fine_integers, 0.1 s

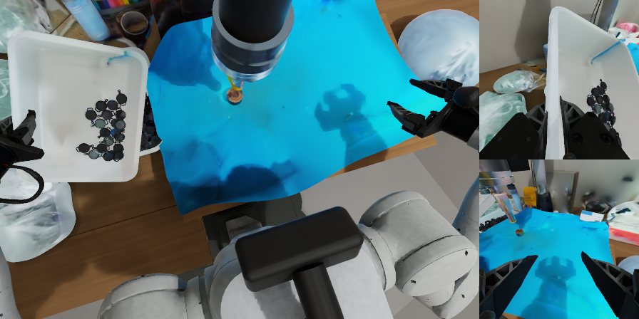R 254 -406 311, 76 31 -57, 38 -92 1, 82. L 438 402 272, 77 -36 -53, -45 -89 -5, 12. Camera 139 63 894, 12 -11 -99, -29 -95 8
25445,-40619,31129,-25881,-5238,-13579,8220,43810,40156,27230,25197,-6367,14186,1168

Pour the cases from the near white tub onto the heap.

25445,-40619,31129,-25881,-5238,-13579,8220,49821,39231,30228,24302,-7676,16083,0
